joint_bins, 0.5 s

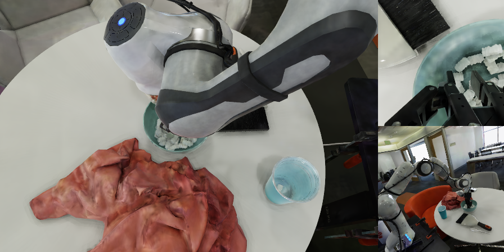R joints -7 51 -4 -88 -8 126 26, 617 -141 39, -27 -11 -96, 48 84 -23, 28. Camera 599 162 606, 3 -45 -89, -100 -7 0

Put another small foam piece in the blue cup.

127 131 128 127 129 132 128 82
